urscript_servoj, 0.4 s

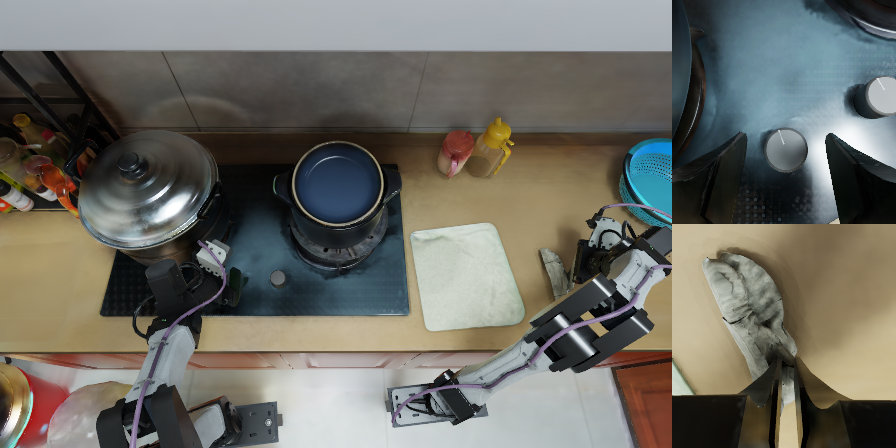R joints -62 120 93 -46 -18 -42, 238 -607 49, 41 -11 -91, -28 -96 -1, 9. L joints 13 77 29 7 40 28, 326 208 66, 71 -49 -50, -56 -83 1, 65. Camera 6 1 938, 44 -5 -90, -11 -99 1
servoj([-1.0743, 2.0918, 1.6232, -0.7974, -0.3145, -0.7408]) # right
rq_move(228) # right
servoj([0.2284, 1.3461, 0.5112, 0.1215, 0.6957, 0.4928]) # left
rq_move(65) # left

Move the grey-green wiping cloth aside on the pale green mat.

servoj([-1.0724, 2.0937, 1.6311, -0.8116, -0.3052, -0.7448]) # right
rq_move(255) # right
rq_move(62) # left
